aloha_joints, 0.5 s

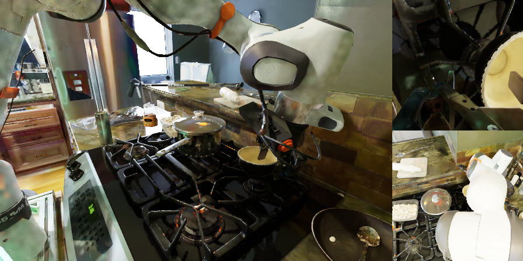R joints -11 28 -23 -96 30 116 -32, 591 -274 108, 8 28 -96, 25 92 29, 70. Camera 170 -539 394, 53 77 -36, 82 -57 -1
[-0.184, 0.497, -0.409, -1.684, 0.532, 2.022, -0.560, 0.79]

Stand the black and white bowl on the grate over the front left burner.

[-0.179, 0.493, -0.414, -1.689, 0.537, 2.022, -0.565, 0.34]
